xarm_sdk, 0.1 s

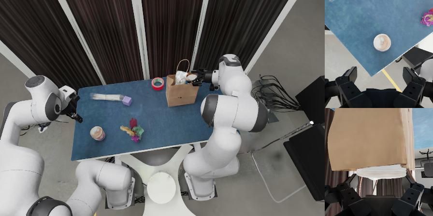R 570 -256 282, 43 82 -38, -88 48 3, 80. L 307 427 350, 0 1 -100, -59 -81 -1, 82. Camera -133 -22 1202, 47 -3 -88, -9 -100 -2
right.set_servo_cartesian([570.3, -256.2, 281.8, 174.8, 67.3, -123.4])
right.set_gripper_position(800)
left.set_servo_cartesian([307.1, 427.1, 349.6, -179.7, 0.2, -35.9])
left.set_gripper_position(821)

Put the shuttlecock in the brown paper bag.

right.set_servo_cartesian([556.9, -282.4, 296.1, 174.0, 66.9, -123.9])
right.set_gripper_position(802)
left.set_servo_cartesian([306.9, 427.1, 349.4, -179.7, 0.2, -35.9])
left.set_gripper_position(823)
